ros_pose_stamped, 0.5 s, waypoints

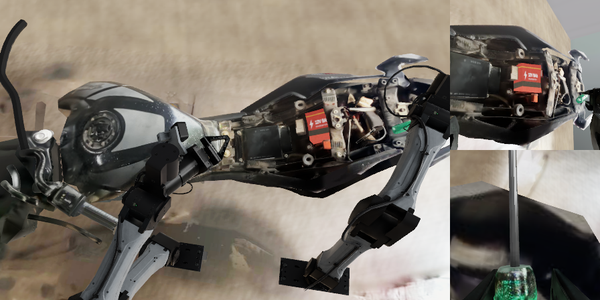R 455 -480 970, 36 -49 -80, -90 -40 -16, 38. L 280 93 1063, 74 -50 -46, 12 -57 81, 98. Camera 30 -32 1821, 30 12 -95, 14 -99 -8
right_pose: {position: {x: 0.4555, y: -0.4798, z: 0.9702}, orientation: {x: 0.780, y: -0.539, z: 0.300, w: 0.104}}
right_gripper: {position: 0.0379}
left_pose: {position: {x: 0.2803, y: 0.0935, z: 1.0630}, orientation: {x: 0.822, y: 0.235, z: 0.334, w: 0.397}}
left_gripper: {position: 0.0977}

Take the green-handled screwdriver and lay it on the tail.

right_pose: {position: {x: 0.4427, y: -0.4620, z: 1.0410}, orientation: {x: 0.756, y: -0.535, z: 0.364, w: 0.095}}
right_gripper: {position: 0.0572}
left_pose: {position: {x: 0.2805, y: 0.0936, z: 1.0631}, orientation: {x: 0.822, y: 0.235, z: 0.334, w: 0.398}}
left_gripper: {position: 0.0982}
